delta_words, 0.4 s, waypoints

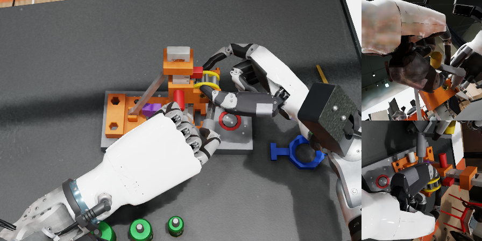R 31 611 319, -98 18 5, 5 -1 100, 22, tips 11 85 182, 0 123 182, -11 82 116, -28 85 117, -46 87 119. L 22 610 242, 48 54 70, -77 64 3, 10, tips 6 -89 181, -4 -117 177, -16 -83 118, -33 -83 117, -51 -87 118. Camera 769, 0 92 39, 100 0 0

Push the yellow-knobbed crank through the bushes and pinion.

R left 2 near 2 ccw 1 close 22i500499500 L left 9 away 17 tipaway 1 ccw 3 close 10t500500500i500500500
